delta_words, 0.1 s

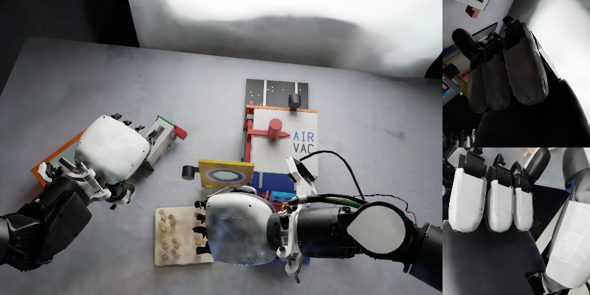R 35 596 133, -2 98 -18, 100 0 -9, 16, tips 47 92 66, 49 50 70, 28 75 5, 41 72 -10, 52 72 -28. L -153 631 236, 47 88 -3, 39 -17 91, 37, tips 35 -102 74, 36 -39 76, 22 -73 10, 36 -72 -4, 50 -71 -18. Camera 731, 0 91 41, 100 0 0

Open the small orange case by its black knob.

R right 1 up 8 away 2 tipaway 1 open 5t500499500i500501500 L left 24 down 10 near 6 tipaway 6 cw 4 tipleft 14 open 8t500499500
